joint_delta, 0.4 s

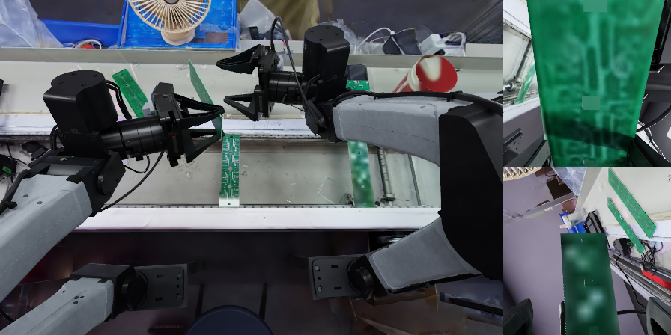R joints 17 103 48 34 -54 92, 372 27 269, 29 93 -21, -38 -9 -92, 75. L joints -7 72 29 14 64 -84, 269 48 298, 28 -94 -21, 39 -9 92, 47. Camera 65 10 684, 30 -5 -95, -5 -100 3

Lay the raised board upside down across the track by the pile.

R477488480589410538501 L479492474670492389489
